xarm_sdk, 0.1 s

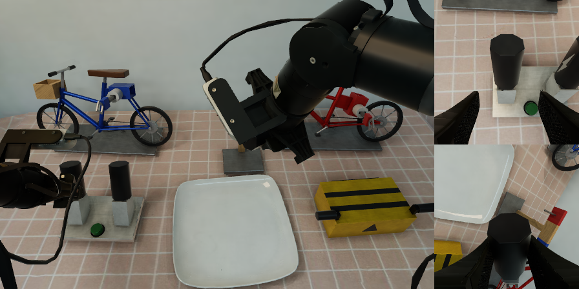R 345 -52 227, 42 17 -89, 76 46 45, 36. L 307 314 124, 51 -2 -86, -4 -100 0, 65. Camera 15 16 541, 70 1 -72, 0 -100 -2
right.set_servo_cartesian([344.5, -51.6, 226.7, 153.1, 3.8, 119.1])
right.set_gripper_position(306)
left.set_servo_cartesian([306.9, 313.6, 123.5, -179.9, -30.6, -2.5])
left.set_gripper_position(554)

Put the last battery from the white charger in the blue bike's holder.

right.set_servo_cartesian([357.9, -71.1, 250.2, 149.2, -3.8, 109.1])
right.set_gripper_position(0)
left.set_servo_cartesian([313.0, 315.3, 132.9, -179.8, -32.0, -2.5])
left.set_gripper_position(563)
